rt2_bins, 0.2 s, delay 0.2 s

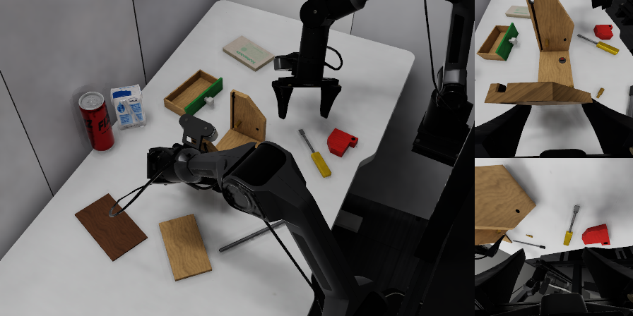R 271 -127 109, -15 52 -84, -64 -70 -32, 99. L 396 76 67, -4 -67 -74, -100 6 0, 88. Camera -14 731 1023, 30 -57 -77, -89 -46 0

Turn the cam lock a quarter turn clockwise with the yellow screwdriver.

0 121 132 127 121 120 155 0 128 128 128 128 128 128 47
